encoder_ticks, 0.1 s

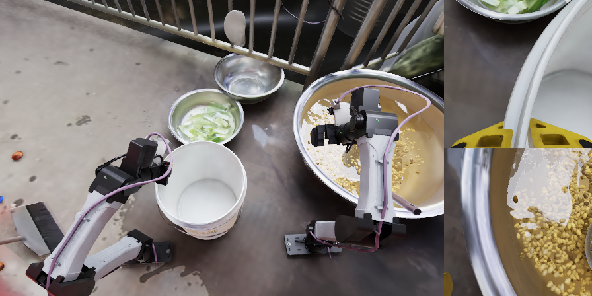R joints -12 77 97 -83 -5 -12, 276 -354 229, 45 0 -89, 2 -100 1, 94. L joints -30 57 68 -63 -4 -10, 224 194 189, 57 -25 -78, -33 -94 6, 7. Camera -146 8 896, 52 0 -85, -5 -100 -3
1911,2929,3147,1105,1988,1912,94,1705,2697,2823,1332,2002,1931,7

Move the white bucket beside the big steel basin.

1911,2929,3147,1105,1988,1912,94,1717,2704,2822,1345,2008,1941,0
